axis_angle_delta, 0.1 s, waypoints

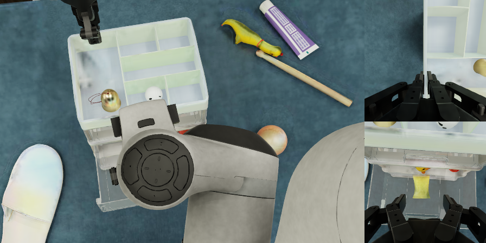R 330 52 141, 36 5 -93, 20 -98 2, 63. L 536 149 237, -1 0 -100, -99 -15 1, 5. Camera 61 18 858, 44 -2 -90, -4 -100 0

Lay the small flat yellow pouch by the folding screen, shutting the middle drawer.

right position: 1.2 1.0 -0.9; rotation: 0.78 -0.16 0.60 1.5; gripper: 6.3
left position: 0.0 0.0 0.0; rotation: -0.60 -0.36 -0.71 0.4; gripper: 0.0
